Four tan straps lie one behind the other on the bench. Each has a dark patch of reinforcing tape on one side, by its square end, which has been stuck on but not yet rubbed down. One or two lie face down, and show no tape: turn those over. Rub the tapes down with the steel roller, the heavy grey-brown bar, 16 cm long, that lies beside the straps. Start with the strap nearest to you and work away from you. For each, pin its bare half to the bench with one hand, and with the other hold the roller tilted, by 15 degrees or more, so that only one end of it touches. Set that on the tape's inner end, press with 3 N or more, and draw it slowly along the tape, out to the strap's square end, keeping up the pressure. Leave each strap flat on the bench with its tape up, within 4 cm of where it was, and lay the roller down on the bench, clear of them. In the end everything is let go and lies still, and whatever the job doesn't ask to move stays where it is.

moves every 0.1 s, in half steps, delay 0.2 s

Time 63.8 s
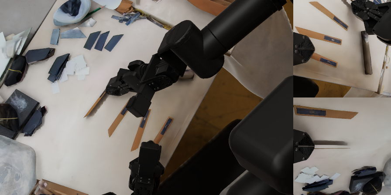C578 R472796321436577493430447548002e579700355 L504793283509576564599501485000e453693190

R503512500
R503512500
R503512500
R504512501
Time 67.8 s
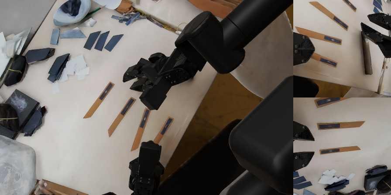C578 R489789327446584501434457562027e587696360 L504793283509576564599501485000e453693190

R528498502491530480507
R524496504493530482509
R527500507491530480506
R526500505491530480508
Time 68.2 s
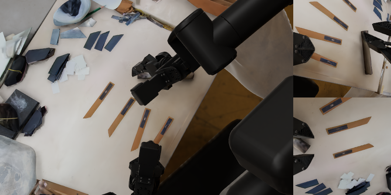C578 R496788328460592507444470577037e585700358 L504793283509576564599501485000e453693190

R527502507491530480505
R527506504490530479507
R528508505490530479505e474506486
R528508505490530479507e474494492
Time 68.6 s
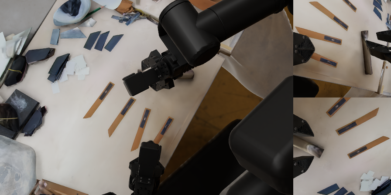C578 R502788330475596509456480588044e581705354 L504793283509576564599501485000e453693190

R527506521494530480505
R527506512494530480506
R527508507493526482505
R518508504494520486500e483464512
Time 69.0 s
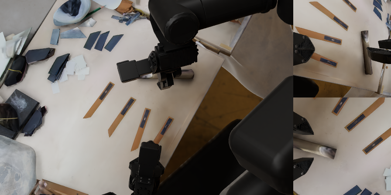C578 R510790333493600507476492597051e576705352 L504793283509576564599501485000e453693190

R513504507497516489500e485456516
R516500518501512490500
R513502512500512492500
R511504505497512492500
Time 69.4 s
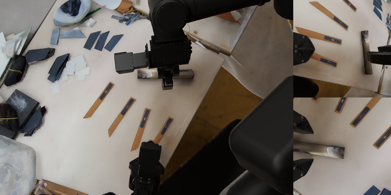C578 R513791333503600503488497599054e573700353 L504793283509576564599501485000e453693190

R506502503497508494500e487468507
R506502503499508496500e487464510
R510498510501508493500
R509500506500506494500
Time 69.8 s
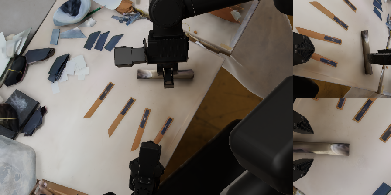C578 R515791334507600501495500600054e572697354 L504793283509576564599501485000e453693190

hold
hold
hold
hold
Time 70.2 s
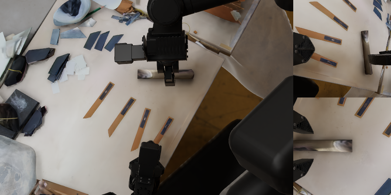C578 R516791335510600500498500600054e571695354 L504793283509576564599501485000e453693190

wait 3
R500506500
R503510500
R503510497
R504510496
R504514499e499488504
R506512497e499486504
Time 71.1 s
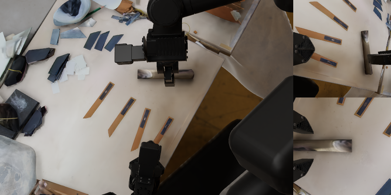C578 R517793335510600501498499600054e571695354 L504793283509576564599501485000e453693190

R504508504
R501512501
R501512499
R501514496
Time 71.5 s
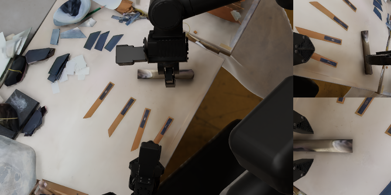C578 R517795335510600501498499600054e571694354 L504793283509576564599501485000e453693190

R501516496
R503514497e497494500
R503514497e496492501
R500512503
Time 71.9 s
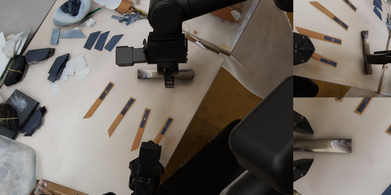C578 R517798334510600500498500600054e570695353 L504793283509576564599501485000e453693190

R500508500
R501504499500502500460
R503502497500502500460
R504502499500500500460
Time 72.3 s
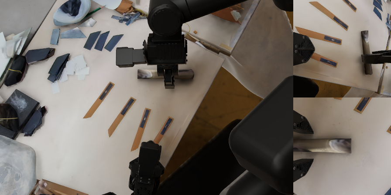C578 R517799335509600501498499600045e569694353 L504793283509576564599501485000e453693190

R503504508503500500473
R503504508501500499477
R503504508501500499477
R500500500500500500477
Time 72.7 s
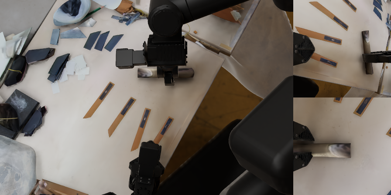C578 R517799333510600499498501600024e569695353 L504793283509576564599501485000e453693190

hold
R500498500
hold
hold
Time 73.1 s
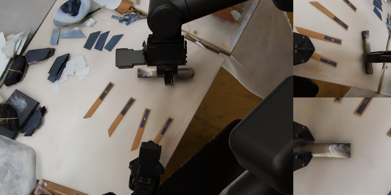C578 R517799334510600500498500600024e569694353 L504793283509576564599501485000e453693190

hold
R500490497 L500502500
R500482497
R497470492500500508490 L500502497
R494460486500500517490
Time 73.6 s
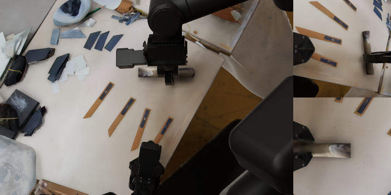C578 R517798333510599500498501600024e571694354 L504793283509576564599501485000e453693190

R492460473498502526490 L500502497
R489462465498504534490 L499504499
R494466458498504537490 L499504499
R498468453496502538490
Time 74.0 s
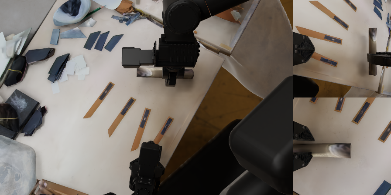C578 R515791330492600501500499600024e582694359 L504793282509576564599501485000e453693190

R496466455498502540490 L503502500
R498466453496502538490
R498468451498502537490 L501502499
R498470453498504537490 L500502500
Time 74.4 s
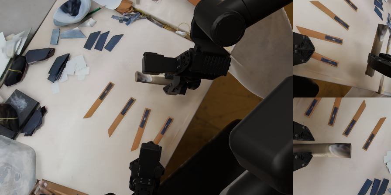C578 R514784322465594501502500600024e600698361 L504794282509576564599501485000e453693190

R496476449496504538490 L500504497
R496482446496502538490
R500494439496502535490
R499500438496502535490e552552461 L500502500
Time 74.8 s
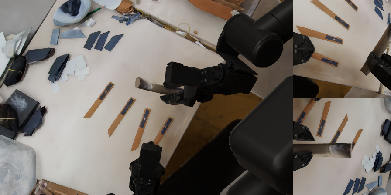C578 R512779314439579503505500600024e615704358 L504794282509576564599501485000e453693190

R497502434495502534490e546554455 L501504499
R497502434495504534490
R496502438495504534490
R498506445495502528490
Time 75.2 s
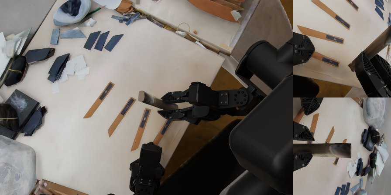C578 R509778304420560506508501600024e624712351 L504795282509576564599501485000e453693190

R499504458496500521490
R497500466497500517490
R492496470497502517490
R492496473499502516490
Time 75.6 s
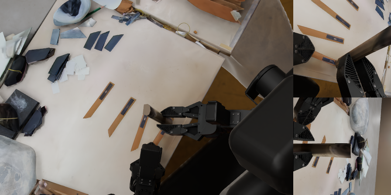C578 R509778296411545506508503600024e626719345 L504795282509576564599501485000e453694190

R494496477499500513490
R495496482499500510490
R495494485497500509490
R494492486497500509490
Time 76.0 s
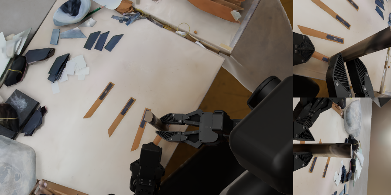C578 R508779293408538507509504600024e626723341 L504795282509576564599501485000e453694190

R494492486499500510490
R495492485499500510490
R497494486499500507490
R496492490
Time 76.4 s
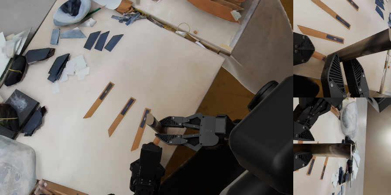C578 R508779291406533507509505599024e626725339 L504795282509576564599501485000e453694190

R494490494
R496490496
R496490496
R496490496
R496492496
R497494497
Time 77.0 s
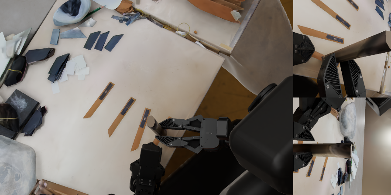C578 R508778290405532507509505599024e626726338 L504795282509576564599501485000e453694190

R499496499
hold
hold
hold
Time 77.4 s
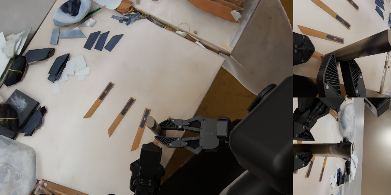C578 R507778290405531507509505599024e626726338 L504795282509576564599501485000e453694190

R500502500 L500504500
R500506500 L500508500
R500508500 L500508500
R500510500 L500508500
R500512500 L500510500
R501514501 L500510500
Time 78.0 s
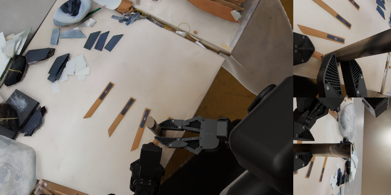C578 R507779290405531507509506599024e625726338 L504796282509576564599501485000e453694191

R501510501 L500506500
R501508501 L500504500
R500510500 L500506500
R500508500 L500508500
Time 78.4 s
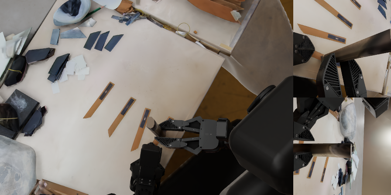C578 R507780290405531507509506599024e625727337 L504798282509576564599501485000e453695192

R500500500 L500500500
R500500500 L500500500
L499498499
hold
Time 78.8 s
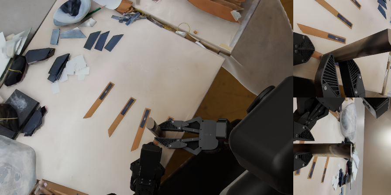C578 R507781289405531507509506599024e625727337 L504798282509576564599501485000e453696192

hold
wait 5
R500504503
R501508504
R501508501
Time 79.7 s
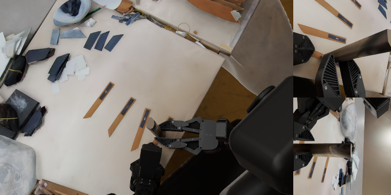C578 R507781290405531507509505599024e625727337 L504798282509576564599501485000e453695192

R503506500
R501506499
R500508497
R500500500
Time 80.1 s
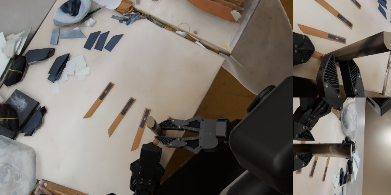C578 R508782290405531507509505599024e625727337 L504798282509576564599501485000e453695192

R500500500
hold
hold
hold
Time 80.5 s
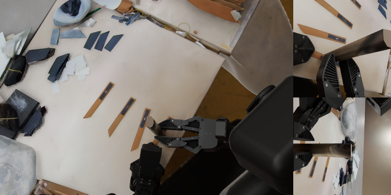C578 R507782290405531507509505599024e625727337 L504798282509576564599501485000e453695192

R500504500 L500504500
R500506500 L500506500499500499500
R500506500 L501504501
R500506500
R503506500
R503506500
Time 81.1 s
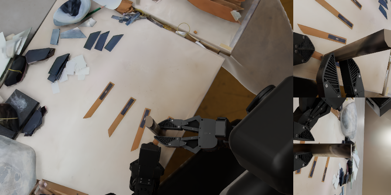C578 R507782290405531507509505599024e625727337 L504798282509577564599500486000e453695192

R503506500
R503506500
R503504500
R503504500
R503504500
R503504500
R501504499
hold
R500498500
R500494500
R503490494
R504486490
R504484484
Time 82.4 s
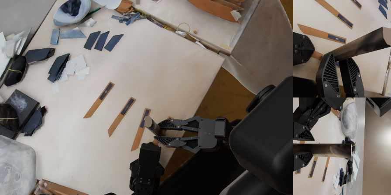C578 R507782290405531507509505599024e625727337 L504798282509577564599500486000e453695192

R501484482
R498484487
R494484492
R494484494
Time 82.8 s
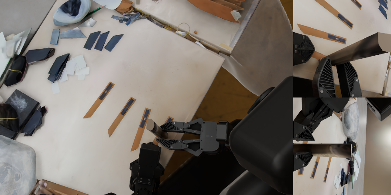C578 R509782289406533507509504599024e625727337 L504798282509577564599500486000e453695192

R494484494
R494484494
R494484494
R496486496
R496490499
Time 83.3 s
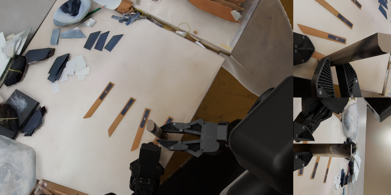C578 R508782288406532507509505599024e625727337 L504798282509577564599500486000e453695192

R497494500
R499496501
hold
hold
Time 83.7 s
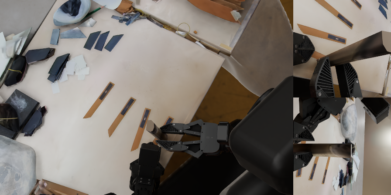C578 R508781288405531507509505599024e625728336 L504798282509577564599500486000e453695192

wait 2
R500504500501500504490 L501504499
R499510501502502510490 L501506499
R503518500 L501506499
R504518496 L501506499
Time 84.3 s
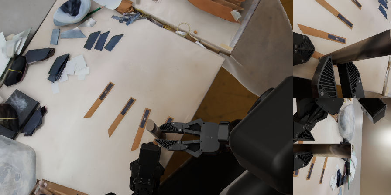C578 R507780288404527508509505599024e625728336 L504798282509577564599500486000e453695192

R501510499 L501506499
R501510499 L501506499
R503510500 L500506497
R503508503 L500506497
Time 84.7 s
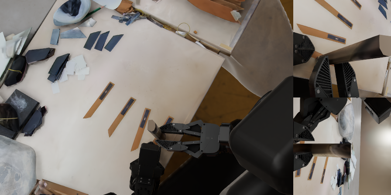C578 R508782288404527508510505599024e625729335 L504798282509576564599500486000e453695192

R507510507 L500506497
R512512514 L500506497
R513512518 L500506497
R513512518 L500506497
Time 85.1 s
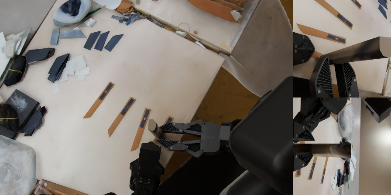C578 R508782289404526507509506599024e625729335 L504798282509576564599500486000e453695192

R512512520 L500506497
R513512521 L500506497
R515512522 L500506497
R513512521 L500506497
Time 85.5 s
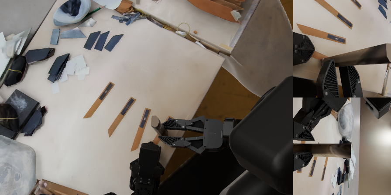C578 R510782291404525507509506599024e627727336 L504798282509576564599500486000e453695192

R514512520 L500506497
R514512520 L500506497
R514512520 L500506497
R514512520 L500506497
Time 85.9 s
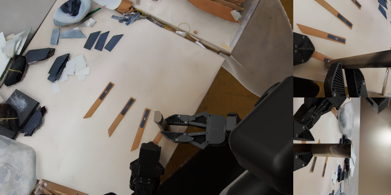C578 R512782294404525507509506599024e629726337 L504798283509576564599500486000e453695192

R514512520 L500506497
R514512520 L500506497
R514512520 L500506497
R513512521 L500506497
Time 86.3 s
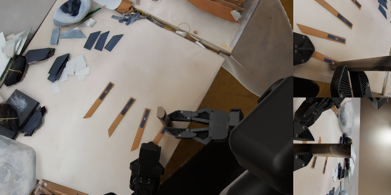C578 R513782297404525507509506599024e630724338 L504798283509576564599500486000e453695192

R513512518 L500506497
R513512518 L500506497
R512512517 L500506497
R510512515 L500506497
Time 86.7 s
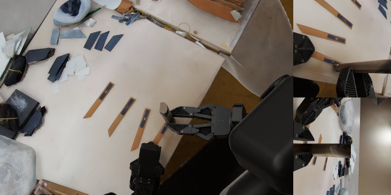C578 R515782300404525507509506599024e632723339 L504798283509576564599500486000e453695192

R510512515 L500506497
R512512514e516494498 L501506496
R510512513e514496497 L500506497
R507512510 L500506497
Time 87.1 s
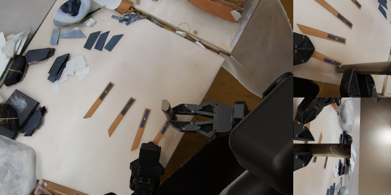C578 R516782301404525507509506599024e633722339 L504798283509576564599500486000e453695192

R507512507 L500506497
R506512506 L500506497
R506512506 L500506497
R506512506 L500506497
R506510506 L501506496
R506510506 L501506496
R504510504 L500506497
R504500504 L500506497
R504492507 L500506497
R500478506 L500504497
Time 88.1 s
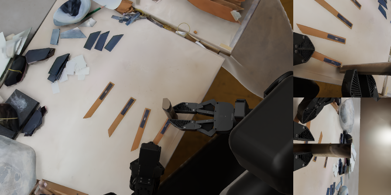C578 R516782302404526507509505599024e634721339 L504798283509576564599500486000e453696192

R490460499 L500502497
R473454491 L500494497
R463462487499496504490 L500486497
R446472476499494504490 L496480501
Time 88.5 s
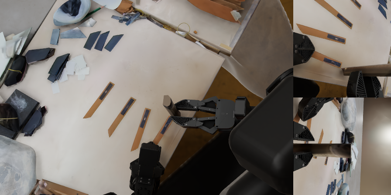C578 R516780303405529509510504599024e634720341 L504798282509577563599500485000e453695192

R433476466497494506490 L490480504
R446478470499496507490 L490486504
R456484477500496506490 L480494506500496500500
R459488477499496504490 L475498506500494500500
